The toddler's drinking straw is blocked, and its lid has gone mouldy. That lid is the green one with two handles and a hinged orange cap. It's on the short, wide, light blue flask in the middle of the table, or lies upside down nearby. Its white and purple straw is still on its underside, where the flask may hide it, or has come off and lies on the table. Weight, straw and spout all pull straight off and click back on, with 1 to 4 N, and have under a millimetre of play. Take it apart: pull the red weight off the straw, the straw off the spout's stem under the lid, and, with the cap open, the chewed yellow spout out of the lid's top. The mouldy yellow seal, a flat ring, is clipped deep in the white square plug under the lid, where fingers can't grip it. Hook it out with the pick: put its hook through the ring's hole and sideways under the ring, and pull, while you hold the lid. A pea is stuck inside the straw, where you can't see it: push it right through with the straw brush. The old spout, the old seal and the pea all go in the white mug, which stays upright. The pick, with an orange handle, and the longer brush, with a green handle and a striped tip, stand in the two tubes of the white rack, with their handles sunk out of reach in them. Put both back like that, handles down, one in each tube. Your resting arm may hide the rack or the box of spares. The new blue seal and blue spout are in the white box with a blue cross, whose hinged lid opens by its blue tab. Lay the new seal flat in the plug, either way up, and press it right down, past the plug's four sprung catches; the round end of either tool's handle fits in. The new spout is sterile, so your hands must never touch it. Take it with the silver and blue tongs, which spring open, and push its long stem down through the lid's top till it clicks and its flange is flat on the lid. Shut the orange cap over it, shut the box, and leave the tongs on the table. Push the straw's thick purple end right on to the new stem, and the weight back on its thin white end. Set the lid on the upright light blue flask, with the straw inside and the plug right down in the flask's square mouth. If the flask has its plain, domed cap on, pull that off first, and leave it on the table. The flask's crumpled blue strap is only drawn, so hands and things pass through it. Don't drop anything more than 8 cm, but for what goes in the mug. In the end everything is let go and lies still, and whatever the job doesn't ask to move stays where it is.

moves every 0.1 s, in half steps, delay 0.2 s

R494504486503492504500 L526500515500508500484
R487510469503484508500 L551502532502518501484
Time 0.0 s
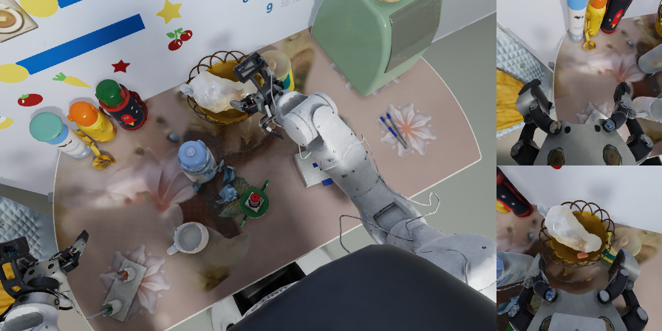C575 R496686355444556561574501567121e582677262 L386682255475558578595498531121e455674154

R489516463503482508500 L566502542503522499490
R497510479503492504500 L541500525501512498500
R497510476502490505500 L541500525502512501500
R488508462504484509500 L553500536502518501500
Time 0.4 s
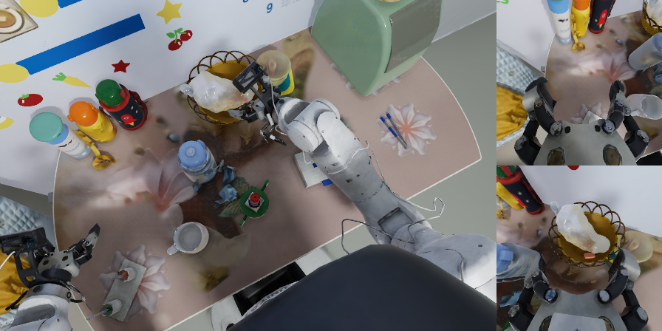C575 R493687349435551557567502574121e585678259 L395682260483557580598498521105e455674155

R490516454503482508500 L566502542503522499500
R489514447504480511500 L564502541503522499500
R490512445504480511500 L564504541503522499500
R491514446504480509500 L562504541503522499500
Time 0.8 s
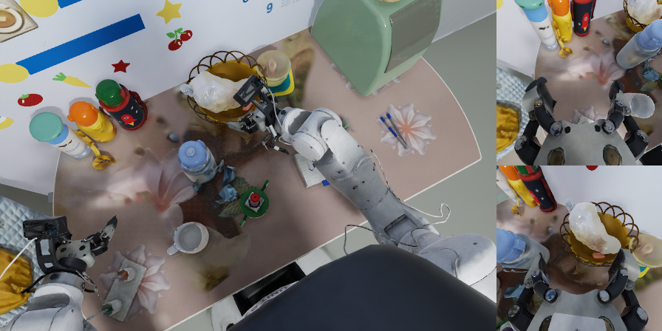C575 R490688341426545550557504582121e589679255 L406683267493556582600498509105e455675156

R488514444504480511500 L561504542503522499500
R486516439503478513500 L561504542503522499500
R488516444504480511500 L555504537503518499500
R488522449504480511500 L555504537503518499500
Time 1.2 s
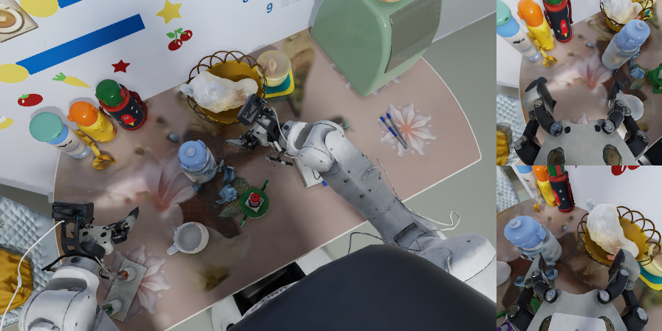C575 R487690330415536539544506590121e595678250 L418684275506555583600498494105e455675159

R485526445504478513500 L561506540503520499500
R489526456503482508500 L550504534503518499500
R488532462503480508500 L550504534503518499500
R482532464506476514500 L557504538503518499500
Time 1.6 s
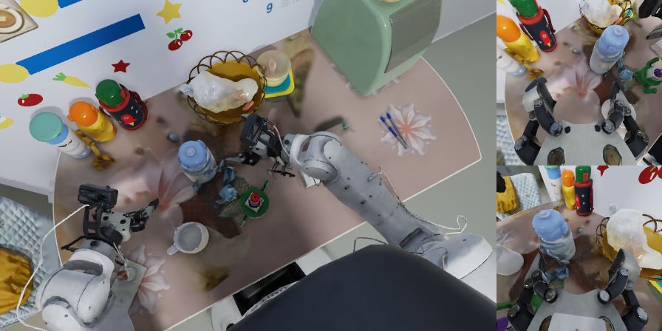C575 R484693319407527527529506596121e598678247 L429684282517554583598498480105e454675164

R486532475504482511500 L547502531502514501500
R484534483504484511500 L547502531502516501500e483496516
R482534486504482513500 L549502532503516499500e478494516
R483538489504482511500 L545504530502514501500
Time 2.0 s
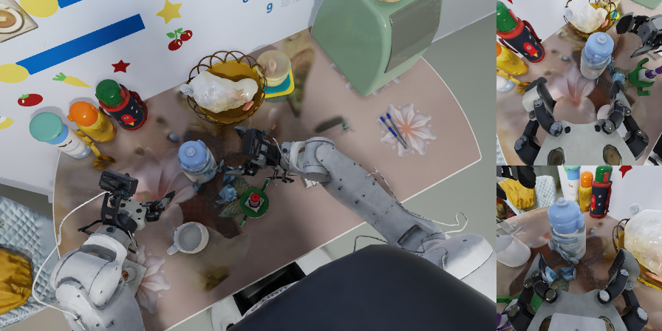C575 R480698313402517513514504599121e598677249 L439685289527552581595499469105e453676168

R490522497502490505500 L525502517502508501500
R491518500503492504500e497492532 L522500514503508499500
R488516496504492506500e497490537 L522502514500508500500
R492522498503492504500 L523502516500508500500e482494509
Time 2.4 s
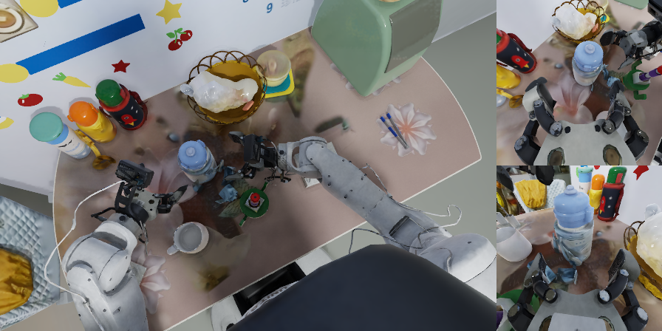C575 R478704310401510503504503600121e595677254 L447686293533551579592499462105e451675171

R492518498503492504500 L520500514e479494505
R495514502501494503500 L513502509500504500500
R493512501501494503500 L514502507
R494510499501494503500e496490529 L512500508502504501500
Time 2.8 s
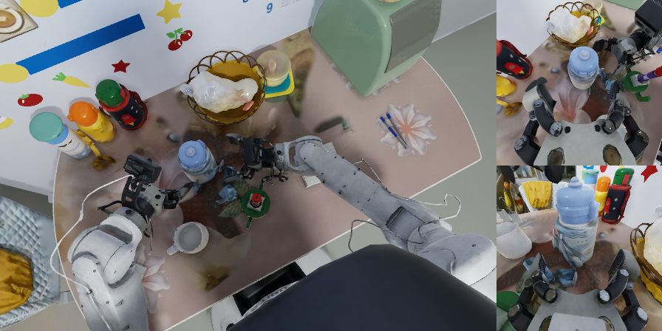C575 R476707310400507498498501600121e594676259 L451686296537551578591499458105e449674173

R494510499501496503500e498488530 L513500509
R496512500504496502500 L513500509500504500500e485494503
R496508498 L511500505e479492501
hold
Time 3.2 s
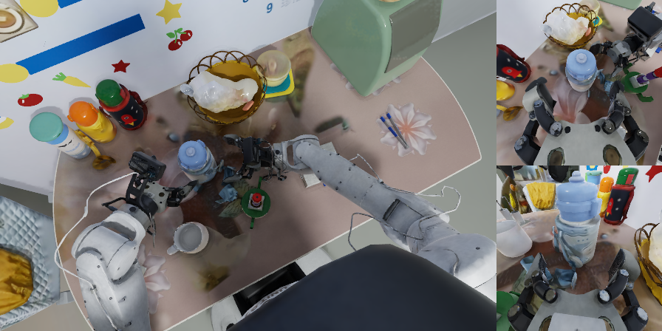C575 R475709310400504495495500600121e592675263 L453686298538550577590500456105e448674174

hold
hold
hold
R472500497 L509514518
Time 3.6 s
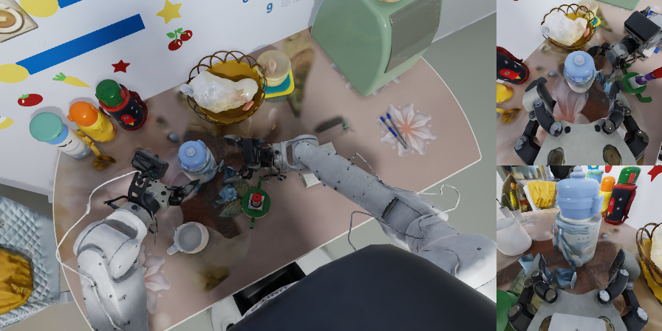C575 R475710310400504494494499600121e591675264 L454686298539551577589500455105e446673174

R449502494 L517526538
R461498494 L516520526
R467500499 L515516523
R464502500e473498518 L514518530
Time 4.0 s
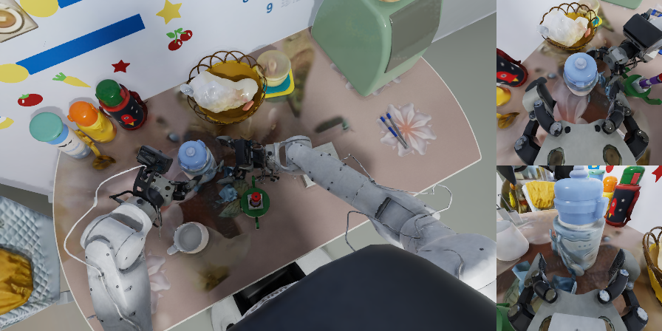C575 R469710309400504494494499600121e588676264 L456689302539551577589500455105e447673177

R460500495e473496518 L517518529
R469502495 L513512522e495496518
R474502498 L511510519e494496512
R479500501 L506510514
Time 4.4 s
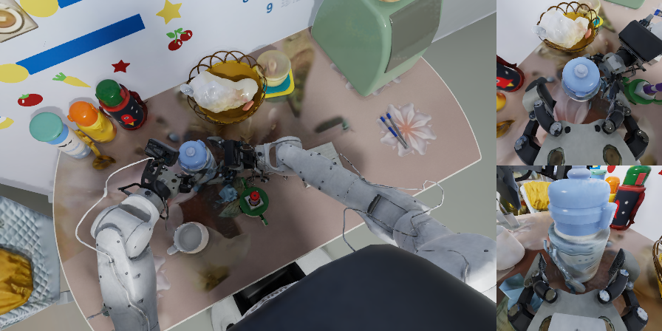C575 R462710308400504494494499600121e583676266 L458692307539550577589500455105e448673181

R484500501 L505508512
R485502499 L508506511
R489502499 L505504507
R489502499 L505504507
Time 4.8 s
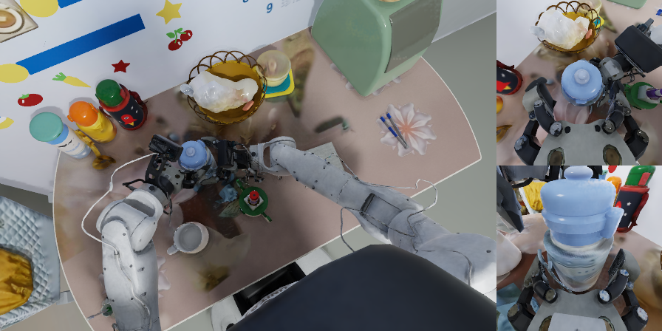C575 R459710308400504494494499600121e579676267 L459694310539551577589500455105e448672183

R488500501 L506504510
R487500498 L506504510
R494500499500498500460 L504502506500500500460
R498502499498498499460e500496509 L503500504500500500460
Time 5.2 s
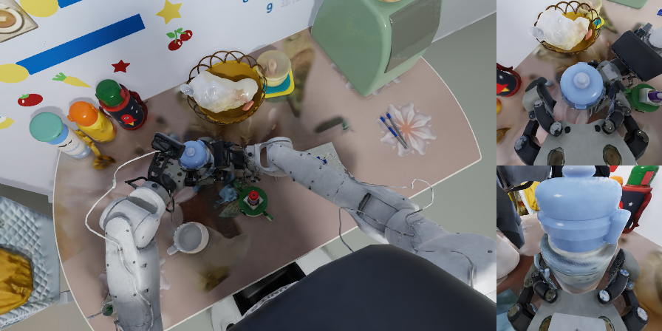C575 R456710308400504494494499600121e577676267 L460695311539551577589500455105e448672184

R499500502500500500460 L502500501500500500460
R501502498500500500460 L498502499500500500460
R501502498500500500460 L500500500500500500460
R501500498500500500460 L500500500500500500460
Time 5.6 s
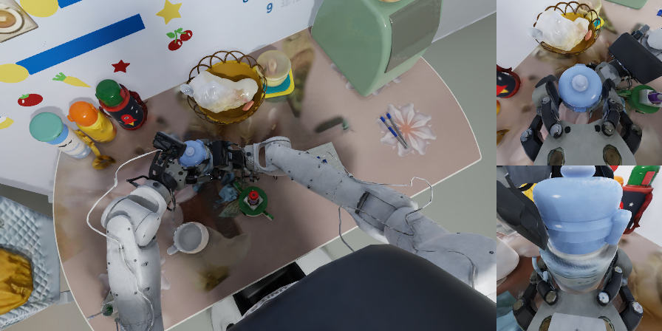C575 R456710308400504494494500600103e577675268 L461695312539550577589500455080e448672185

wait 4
L498494499
L498488499
L498482499
L499476502
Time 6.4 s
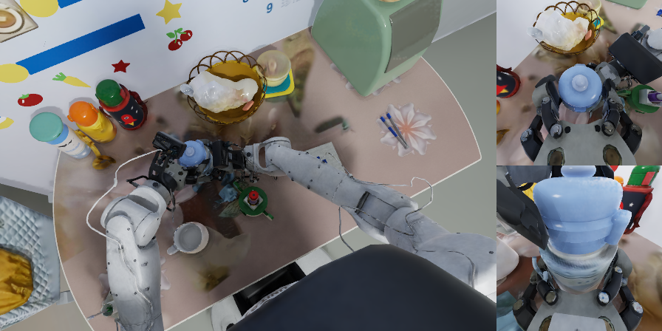C575 R455710308400504494494499600103e577675268 L461695312539551577589499455080e448672185

R503504504 L499468502
R504506504 L500462504
R504508506 L500454504
R505512507 L499448506507500499490
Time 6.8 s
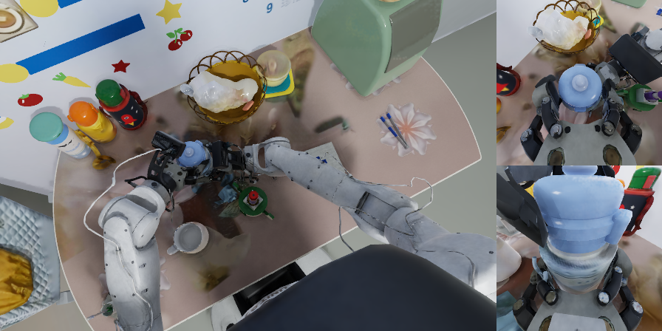C575 R455709307400502493493500600103e577675268 L461693311539553576589499455080e448672185

R504514504 L499458506507500499460
R504514502 L501472507504500500460
R504512502 L502478505504500500460
R504512502 L504480506505502498460
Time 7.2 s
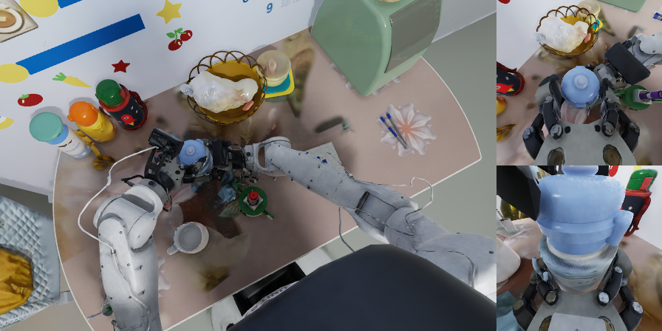C575 R455709308400502494494500600103e577675268 L460689311539552576589499455070e448672185

R504512502 L504480506505502498460
R504512502 L504482506
R502512501 L504482506
R503510499 L504482506
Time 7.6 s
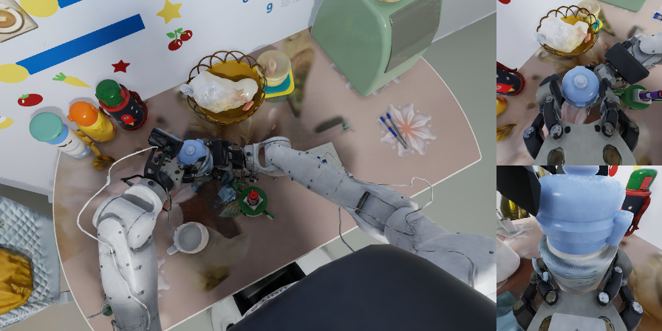C575 R455709308400502494494500600103e577675268 L460689311539552576589499455068e448672185

R503510499 L504482506
R503510499 L504482506
R501512498 L503484504
R502512496 L503488504
R502508496 L502496501502500501460
L503514495497500501460
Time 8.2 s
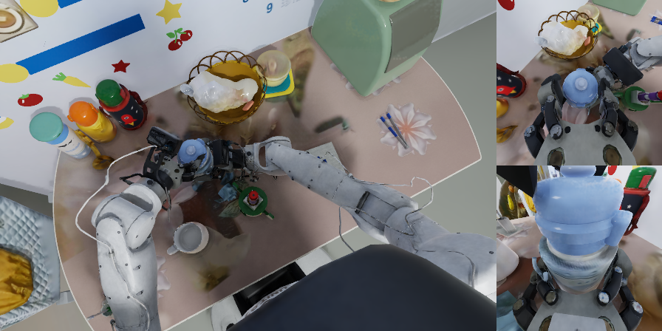C575 R456710309400503494494500600103e577675268 L460686312540550577589500455054e447672186

L504520493495500502471
L505524491493500501485
L507526490493502501500
L507526490493502501500
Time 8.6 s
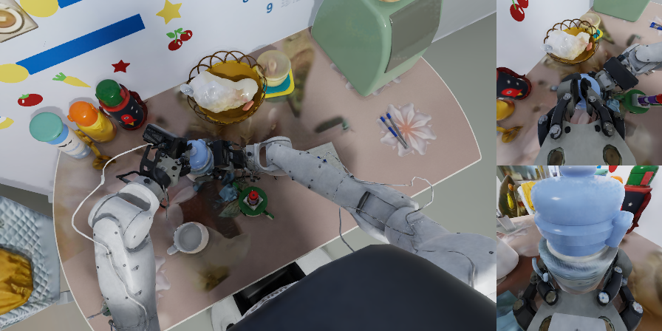C575 R456710309400504494494499600103e577675268 L460683313539548579589501455000e447671186

L506526492493502501500
L506526492493502501540
L506526492493502501540
R497500496 L502526492495500502540
L499522493495498502540
